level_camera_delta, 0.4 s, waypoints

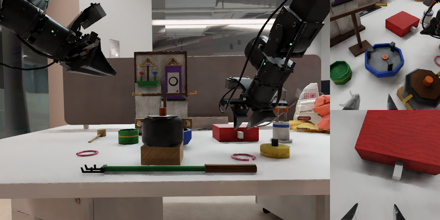R 204 60 542, -15 75 65, 98 5 18, 34. L -124 -71 443, 65 42 64, 70 0 -71, 28. Camera 118, 0 3 100, 100 2 0

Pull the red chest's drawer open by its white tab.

R509499516498514496501 L500500500500500500501
